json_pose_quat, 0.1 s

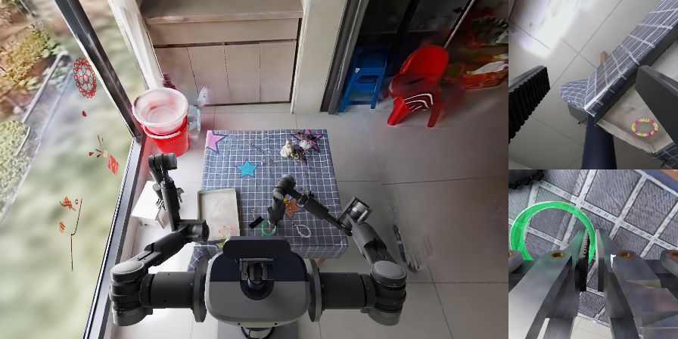R 408 -91 18, 0 1 -100, 44 -90 -1, 6. L 446 413 159, -9 -1 -100, 66 -75 -5, 74. Camera -157 -2 1401, 55 1 -84, 0 -100 -1
{"right": {"position": [0.408, -0.091, 0.018], "rotation": [0.005, -0.974, -0.226, -0.001], "gripper": 0.006}, "left": {"position": [0.446, 0.413, 0.159], "rotation": [0.009, -0.935, -0.352, 0.043], "gripper": 0.074}}

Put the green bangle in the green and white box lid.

{"right": {"position": [0.408, -0.090, 0.020], "rotation": [0.005, -0.974, -0.226, 0.000], "gripper": 0.000}, "left": {"rotation": [0.009, -0.935, -0.351, 0.042], "gripper": 0.073}}
